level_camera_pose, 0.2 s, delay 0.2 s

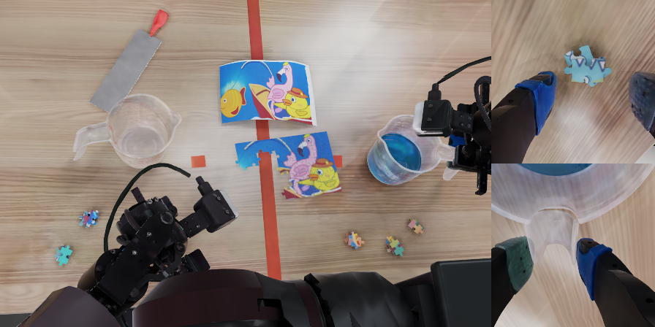R 442 765 293, 1 100 -1, 17 1 99, 25. L 43 836 155, 18 98 10, 54 -1 -84, 43. Camera 853, 16 93 32, 99 -17 0
R611691323501600499517501599025 L511709289518598510554499416043

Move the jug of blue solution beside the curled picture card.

R611688324501600501517499598000 L511709289519598511553499415043
